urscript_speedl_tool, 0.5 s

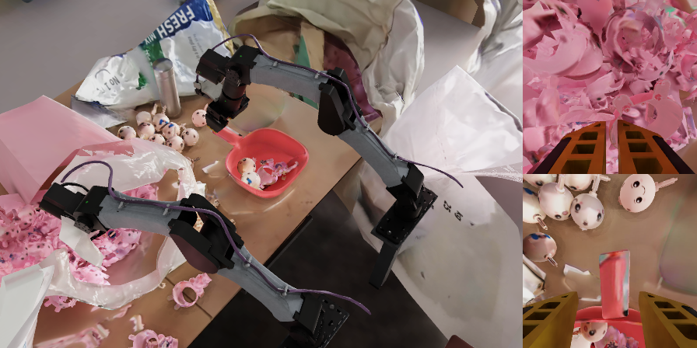R -106 1017 952, -26 96 12, 58 5 81, 54. L -415 1041 624, -33 86 40, 80 2 60, 6. Camera 1137, 0 80 60, 100 0 0

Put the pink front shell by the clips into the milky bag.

speedl(in_tool([-0.001, 0.001, 0.002, 0.00, -0.01, 0.00]), a=5) # right
rq_move(107) # right
speedl(in_tool([0.000, 0.002, 0.000, 0.00, -0.01, 0.00]), a=5) # left
rq_move(255) # left
